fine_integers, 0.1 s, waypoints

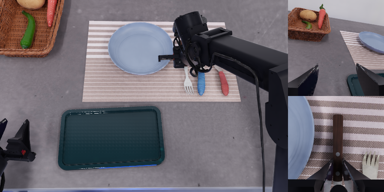R 484 -153 22, 49 0 -87, 3 -100 2, 13. L 242 264 122, 95 -21 -24, -15 -96 23, 55. Camera 0 3 699, 47 -4 -88, -3 -100 3
48382,-15328,2173,30270,556,7913,1331,24152,26413,12208,22725,314,17367,5499

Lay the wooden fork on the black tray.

47745,-14594,7171,30280,522,8175,0,25807,24775,14502,22139,-2644,16847,3893
